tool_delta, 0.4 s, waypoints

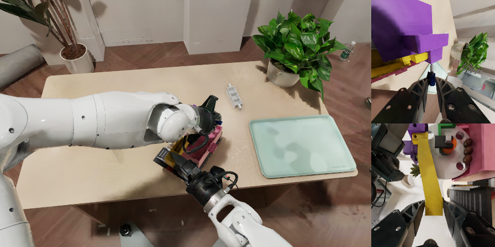R -35 662 289, -67 -1 74, 0 100 1, 33. L 99 616 394, 59 69 42, 42 -71 57, 12. Camera 816, 0 85 53, 100 0 0

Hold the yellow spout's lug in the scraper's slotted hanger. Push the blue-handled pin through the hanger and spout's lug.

R509500503500501501467 L500500500500500499488
